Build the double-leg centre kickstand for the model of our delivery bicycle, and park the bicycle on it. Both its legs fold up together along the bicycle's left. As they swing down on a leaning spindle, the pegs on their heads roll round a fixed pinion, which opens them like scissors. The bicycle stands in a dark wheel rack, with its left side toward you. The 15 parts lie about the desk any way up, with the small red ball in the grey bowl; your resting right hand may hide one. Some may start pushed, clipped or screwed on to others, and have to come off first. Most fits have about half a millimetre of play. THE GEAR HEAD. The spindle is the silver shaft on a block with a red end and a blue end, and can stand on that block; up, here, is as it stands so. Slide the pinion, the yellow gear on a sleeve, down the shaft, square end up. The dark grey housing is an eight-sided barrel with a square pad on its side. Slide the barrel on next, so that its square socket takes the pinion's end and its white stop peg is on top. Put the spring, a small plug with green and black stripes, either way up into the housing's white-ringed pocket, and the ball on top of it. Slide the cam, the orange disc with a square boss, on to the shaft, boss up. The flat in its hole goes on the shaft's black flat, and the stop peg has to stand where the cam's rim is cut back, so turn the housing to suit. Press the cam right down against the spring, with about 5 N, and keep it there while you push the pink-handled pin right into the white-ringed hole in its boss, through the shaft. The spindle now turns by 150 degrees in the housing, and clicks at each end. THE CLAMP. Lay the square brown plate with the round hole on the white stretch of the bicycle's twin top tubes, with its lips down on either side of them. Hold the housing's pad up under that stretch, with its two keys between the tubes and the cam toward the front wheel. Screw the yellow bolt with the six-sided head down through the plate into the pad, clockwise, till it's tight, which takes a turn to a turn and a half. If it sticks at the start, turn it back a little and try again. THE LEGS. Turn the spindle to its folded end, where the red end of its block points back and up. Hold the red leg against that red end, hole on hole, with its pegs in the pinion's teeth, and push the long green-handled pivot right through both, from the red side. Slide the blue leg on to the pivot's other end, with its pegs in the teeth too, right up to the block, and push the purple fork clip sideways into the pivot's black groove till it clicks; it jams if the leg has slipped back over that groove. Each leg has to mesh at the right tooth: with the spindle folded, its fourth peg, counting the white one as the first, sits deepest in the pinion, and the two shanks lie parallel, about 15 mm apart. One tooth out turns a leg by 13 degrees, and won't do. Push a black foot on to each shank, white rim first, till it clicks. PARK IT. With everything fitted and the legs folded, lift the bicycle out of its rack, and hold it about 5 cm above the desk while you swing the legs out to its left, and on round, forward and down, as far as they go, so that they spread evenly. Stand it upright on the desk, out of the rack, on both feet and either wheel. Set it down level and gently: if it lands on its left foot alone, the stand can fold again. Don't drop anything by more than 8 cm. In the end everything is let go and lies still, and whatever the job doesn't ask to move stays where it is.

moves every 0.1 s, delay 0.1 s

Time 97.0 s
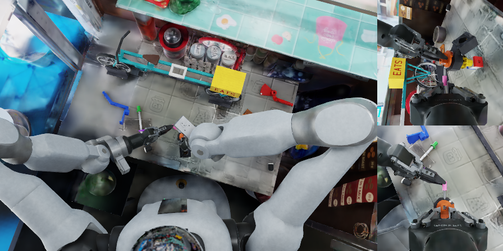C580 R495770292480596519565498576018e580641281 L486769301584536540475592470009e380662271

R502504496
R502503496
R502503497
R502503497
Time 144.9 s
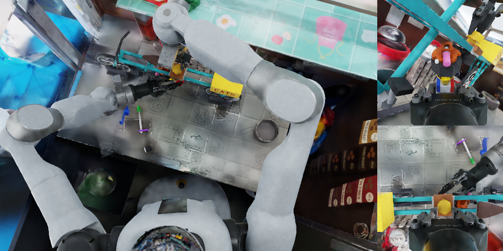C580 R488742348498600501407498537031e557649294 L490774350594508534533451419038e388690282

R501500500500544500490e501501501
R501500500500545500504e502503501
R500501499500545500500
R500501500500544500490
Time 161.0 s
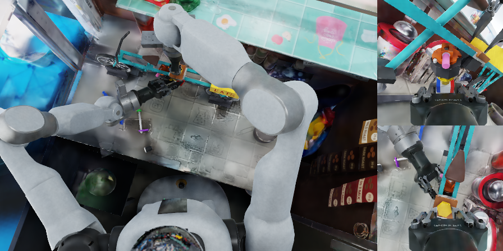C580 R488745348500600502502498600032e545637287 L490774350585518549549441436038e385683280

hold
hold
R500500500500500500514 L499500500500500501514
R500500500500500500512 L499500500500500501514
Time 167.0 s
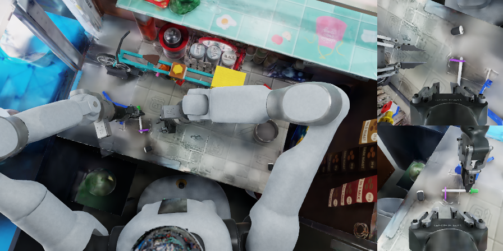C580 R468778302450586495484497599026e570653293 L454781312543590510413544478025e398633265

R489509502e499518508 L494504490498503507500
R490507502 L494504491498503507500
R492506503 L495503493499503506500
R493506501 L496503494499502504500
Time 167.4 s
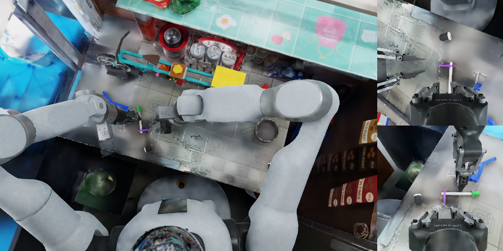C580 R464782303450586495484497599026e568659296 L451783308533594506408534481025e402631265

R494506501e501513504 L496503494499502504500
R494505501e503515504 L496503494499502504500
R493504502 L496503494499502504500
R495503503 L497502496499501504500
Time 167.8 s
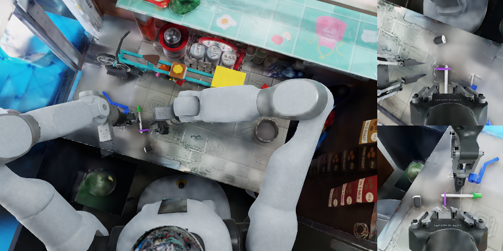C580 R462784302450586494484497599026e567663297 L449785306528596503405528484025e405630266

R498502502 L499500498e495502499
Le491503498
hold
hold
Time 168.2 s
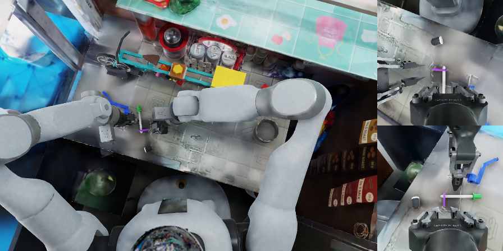C580 R461785303450586494484497599026e567664298 L448785305525597503405525484025e405630266

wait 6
R496507499499500500493 L502508500
R492514499499501500493 L504516500
R488520498499501499492 L506522501500501499493
R488520497e493526508 L507522503500501499493e496520515
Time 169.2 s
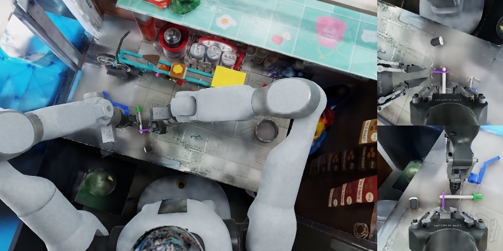C580 R459788303450587495485497599020e565667299 L450789305525597502405525484024e405633269

R490516498e498525506 L504517503500500500495e495517512
R494510499 L503510503
R496506501 L502507502
R497503500499500500483 L501504502501500500481
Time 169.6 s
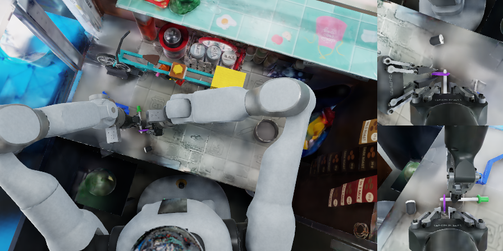C580 R455794302451587494485498599017e562674301 L451795305526597502405526484019e404639273

R499501499499500500483 L500502502501500500481
R500500500500500500491 L500500501500500500489
L500500500500500500493
L500500501500500500493
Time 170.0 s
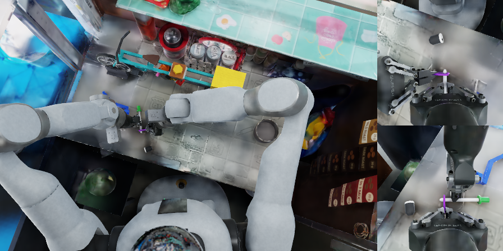C580 R455795302451587494485499599004e562675301 L451796305526597503405526485007e404639274

L500500500500500500493
R501500499
R502500499
R504500500e508506499
R505500500e510506499
R506500500
R507500500
R508499501 Le495502499
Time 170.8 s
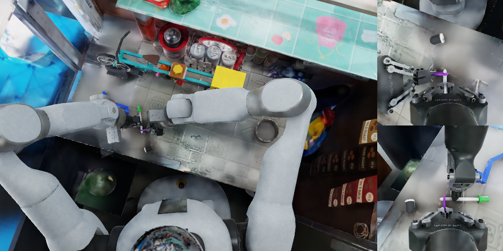C580 R456795303451587494485498599004e564676301 L452796305526596503405526485007e404639274

R509498501 Le495502499
R508497501
R507497501
R506497501
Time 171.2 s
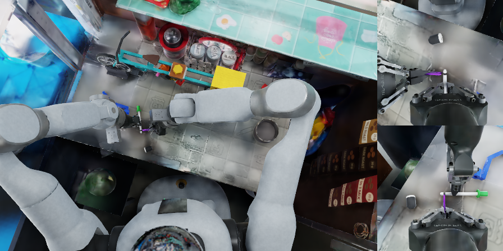C580 R459794303451587494485498599004e566675300 L451796305525597503405526485007e403640274

R505498501
R503499500
hold
hold
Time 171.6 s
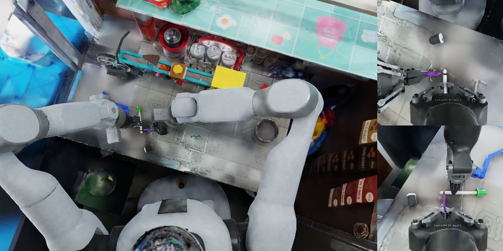C580 R460793303451587494485498599004e568675300 L451796305526597503405526485007e403640274

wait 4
R502499501500504500497 L500500500500500500515
R503498502500508500497 L500500500500500500515
R506497502500514500497 L499495500500500500513
R507496501499518500497 L497490500
R509496499499519500497 L495484508500500503500
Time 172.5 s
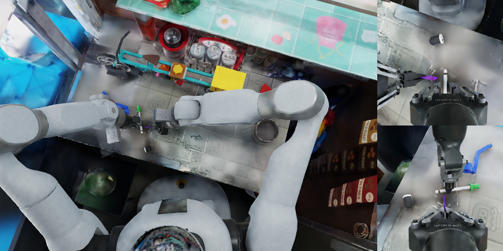C580 R463792305451587502501498600004e572675299 L451795305526597502405526485021e403639273

R508495500500519500497e510499496 L494481514499500506500
R507496499499517500497e505496498 L497484528500500510508
R507497500500514500497 L498489537500500513508e524500510
R506498501500512500497 L499492535500500512506e516507512
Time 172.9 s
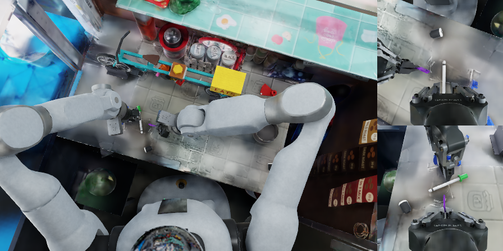C580 R466791306453587515527498596004e576676297 L449789311515599500402515484025e409635272

R506499500500514501497 L500494530500500510505
R507500502500517501497e502506500 L500495527500500510500
R508502500499519500497e501509501 L501496518500500506500e498511508
R509502501499519499497 L501498509e481512503
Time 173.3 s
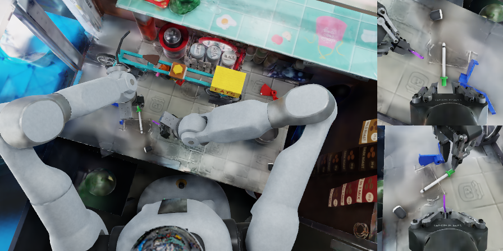C580 R470791308457587526549498587004e578679297 L448787322500600499401500484032e416637276

R506502498499518500497
R506502500500518500497 L502500501
R506502499500518500497 Le488506500
R506502499500518500497e497523502 Le486507500
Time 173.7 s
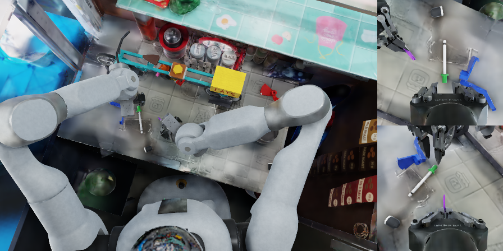C580 R474791309467587537571497570004e577684298 L448787323499600499401499484032e411640277

R506502499499518500497e497525502
R506503499499519501497
R506502501500519501497
R507503499499519500497 Le488506499
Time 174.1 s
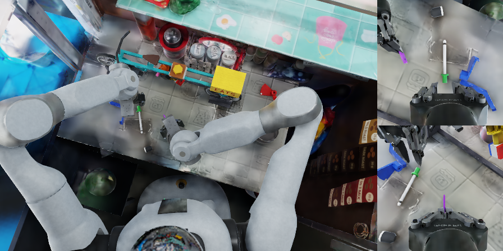C580 R478792311479587545588497547004e575692299 L449787323500600499401500484032e409641277

R507502500499519500497 Le487507499
R506502502500519500497
R505503502500517500497
R505503501499515500497
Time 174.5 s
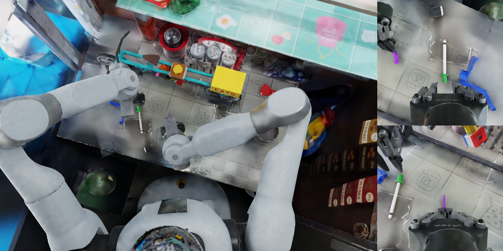C580 R482792311492587549598497521004e570697300 L449787323500600499401500484032e406642277

R503504501499509500497e487494504
R500505500500504500497e487488505
R500504502 Le491505499
R500504500 Le491505499
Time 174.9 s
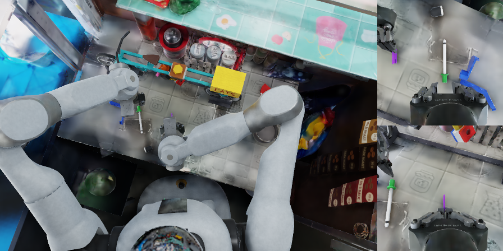C580 R483794311497587550600498510004e566696301 L449787323500600499401499484032e406643277

R500502500499500500514
R499501500499500500514e496493501
R500501500500500500511e496493502
hold
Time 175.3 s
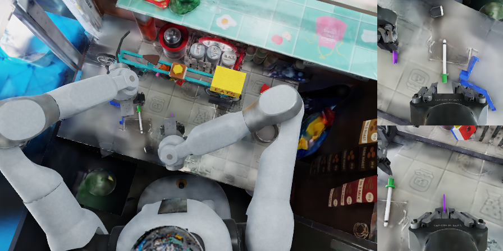C580 R483795311497587549600498509014e565695302 L449787323500600499401500483032e404644277

hold
hold
hold
R500496497
R500491495
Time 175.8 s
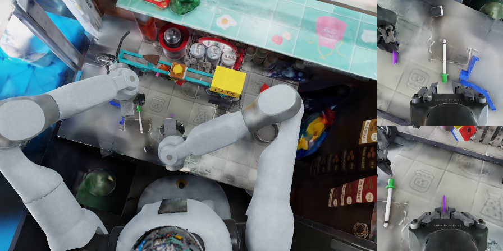C580 R483795311497587549600498510016e564694302 L449787323500600499401500484032e404644277

R506482493501499499500
R512476492502498499500e503471500
R522476496504497498509e509464497
R530479502506495496509
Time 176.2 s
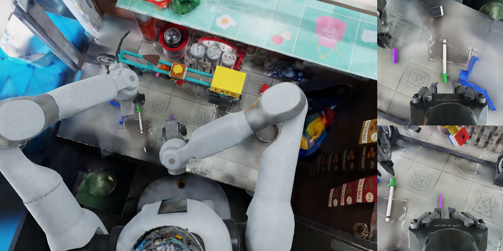C580 R486788308498586551599496512017e566688301 L449787323500600499401500484032e404644277

R533482503506495495507
R534484502504495495508
R535485502503494495507e521464487
R536486503503494496505e522461484
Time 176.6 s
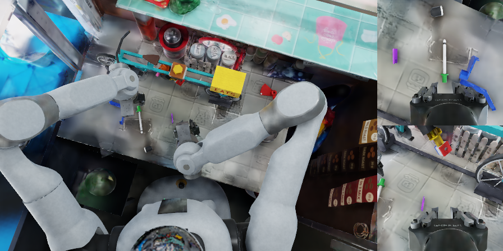C580 R499781309499582557598488519028e573677298 L449787323500600499401500484032e404644277

R523490503503497497500
R524495502499496496500 Le495503499
R531496502497492495500 Le495503499
R539494504497492495500
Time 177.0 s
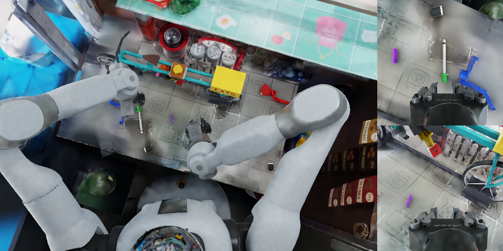C580 R509778310499582557595483527031e581666293 L448787323500600499401499484032e403645277

R525496502498496497500
R525497502497496497500
R530498501496492496500
R539496504496492495500
